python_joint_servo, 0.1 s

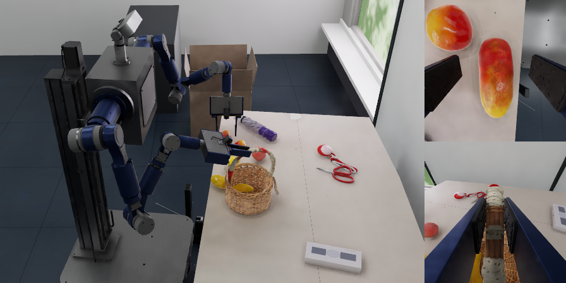R joints -78 83 49 -135 -18 73 26, 472 -101 251, 91 28 -30, 29 -96 0, 19. L joints -100 -70 106 -122 -47 108 48, 365 306 59, 4 -41 -91, -100 -8 -1, 78. Camera 504 -1558 1290, -9 82 -56, 99 11 0
right.servo_j([-1.368, 1.443, 0.848, -2.356, -0.317, 1.278, 0.448])
right.gripper.move(0.019)
left.servo_j([-1.740, -1.229, 1.850, -2.127, -0.821, 1.881, 0.838])
left.gripper.move(0.078)

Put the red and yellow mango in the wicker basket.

right.servo_j([-1.367, 1.442, 0.846, -2.355, -0.317, 1.279, 0.450])
right.gripper.move(0.000)
left.gripper.move(0.076)
